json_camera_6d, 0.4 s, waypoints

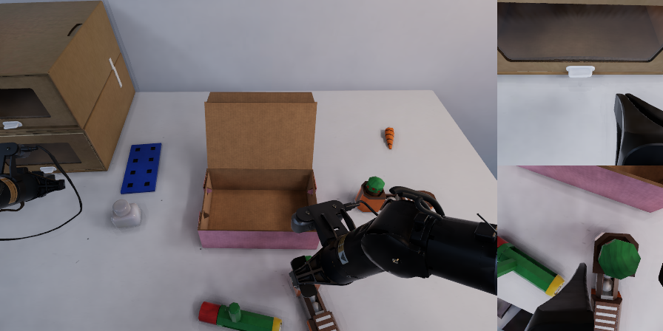R 115 179 498, -20 49 85, 93 -17 32, 71. L -453 33 672, -3 -11 99, 100 -4 2, 0. Camera 575, -1 -65 -76
{"right": {"position": [0.115, 0.179, 0.498], "rotation": [-0.305, -0.855, 0.419, 0.930, -0.174, 0.323], "gripper": 0.071}, "left": {"position": [-0.453, 0.033, 0.672], "rotation": [-0.036, -0.993, -0.114, 0.999, -0.039, 0.022], "gripper": 0.000}}

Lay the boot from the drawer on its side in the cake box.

{"right": {"position": [0.105, 0.199, 0.533], "rotation": [-0.288, -0.861, 0.419, 0.934, -0.156, 0.321], "gripper": 0.072}, "left": {"position": [-0.453, 0.033, 0.672], "rotation": [-0.037, -0.993, -0.114, 0.999, -0.039, 0.022], "gripper": 0.000}}
